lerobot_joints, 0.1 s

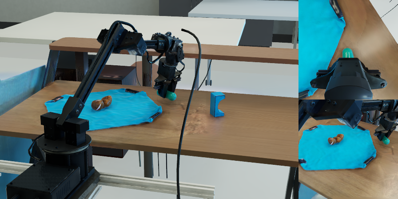R joints -14 49 -41 17 71 -77, 491 -80 31, 22 19 -96, 84 -54 8, 21. Camera -774 -407 453, 91 27 -32, 29 -96 0
{"j1.pos": -14.0, "j2.pos": 49.4, "j3.pos": -40.6, "j4.pos": 17.0, "j5.pos": 70.9, "j6.pos": -76.5, "grip.pos": 41}

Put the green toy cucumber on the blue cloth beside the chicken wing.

{"j1.pos": -14.1, "j2.pos": 47.8, "j3.pos": -38.1, "j4.pos": 17.0, "j5.pos": 68.2, "j6.pos": -76.2, "grip.pos": 16}
